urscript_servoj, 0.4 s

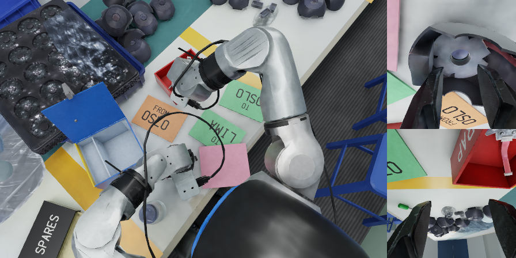R joints -109 -60 128 -12 23 59 54, 280 -294 101, 5 -57 -82, 100 -2 7, 55. L joints -98 17 -99 -1 20 -23 -62, 206 -59 36, 12 -8 -99, 51 86 0, 30. Camera 102 10 690, 18 -25 -95, -82 -57 0
servoj([-1.9102, -1.0428, 2.2256, -0.2109, 0.3933, 1.0222, 0.9364]) # right
rq_move(86) # right
servoj([-1.7169, 0.2995, -1.7218, -0.0147, 0.3450, -0.4028, -1.0839]) # left
rq_move(162) # left

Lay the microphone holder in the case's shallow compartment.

rq_move(82) # right
servoj([-1.7929, 0.3347, -1.6689, -0.0458, 0.2452, -0.4434, -1.1370]) # left
